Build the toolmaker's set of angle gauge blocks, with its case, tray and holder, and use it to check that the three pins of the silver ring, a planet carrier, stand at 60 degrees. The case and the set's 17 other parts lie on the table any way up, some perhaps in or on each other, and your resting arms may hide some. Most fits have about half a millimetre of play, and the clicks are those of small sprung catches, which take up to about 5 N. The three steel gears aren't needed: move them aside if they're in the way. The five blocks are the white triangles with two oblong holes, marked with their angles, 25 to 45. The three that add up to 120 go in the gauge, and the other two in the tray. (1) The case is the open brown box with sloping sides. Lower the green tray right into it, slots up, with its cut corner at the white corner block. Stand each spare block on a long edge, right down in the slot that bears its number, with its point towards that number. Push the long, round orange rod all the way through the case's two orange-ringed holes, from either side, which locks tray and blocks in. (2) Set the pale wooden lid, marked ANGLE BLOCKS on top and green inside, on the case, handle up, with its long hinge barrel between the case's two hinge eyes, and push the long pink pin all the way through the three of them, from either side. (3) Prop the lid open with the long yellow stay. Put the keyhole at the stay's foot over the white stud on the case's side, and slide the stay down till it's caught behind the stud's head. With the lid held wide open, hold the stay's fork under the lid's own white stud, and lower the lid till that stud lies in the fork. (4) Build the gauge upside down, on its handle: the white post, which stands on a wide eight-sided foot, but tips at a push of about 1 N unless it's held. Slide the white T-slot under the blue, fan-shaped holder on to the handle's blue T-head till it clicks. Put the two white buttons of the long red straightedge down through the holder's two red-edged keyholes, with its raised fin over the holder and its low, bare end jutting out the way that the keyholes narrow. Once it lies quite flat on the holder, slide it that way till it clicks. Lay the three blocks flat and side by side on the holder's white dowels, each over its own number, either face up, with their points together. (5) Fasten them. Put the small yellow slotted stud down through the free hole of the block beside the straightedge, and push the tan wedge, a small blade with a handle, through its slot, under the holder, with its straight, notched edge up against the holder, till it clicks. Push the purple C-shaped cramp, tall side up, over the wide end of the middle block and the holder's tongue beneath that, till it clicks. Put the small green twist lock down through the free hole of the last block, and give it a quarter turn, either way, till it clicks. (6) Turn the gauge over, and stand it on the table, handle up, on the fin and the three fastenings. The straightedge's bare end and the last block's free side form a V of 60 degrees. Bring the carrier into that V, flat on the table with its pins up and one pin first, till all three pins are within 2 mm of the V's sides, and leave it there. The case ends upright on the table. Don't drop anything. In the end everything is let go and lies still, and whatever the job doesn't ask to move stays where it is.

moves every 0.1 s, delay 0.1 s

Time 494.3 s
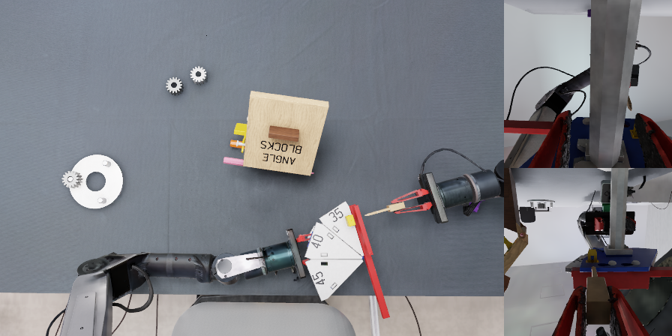C584 R577713255405517475526500403014 L544725236597500526474500597046

L502500502
L502501502
L502501501
L503501501
L503501501
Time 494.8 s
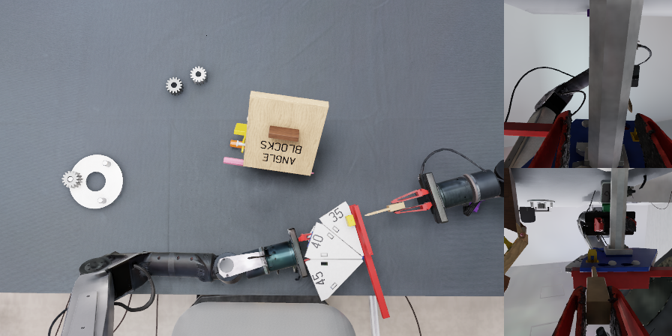C584 R577713255405517475526500403014 L545725237597500526474500597046

L503501501
L502501501
L501501501500499500460
L500501501500499500460
L500501500500500500470
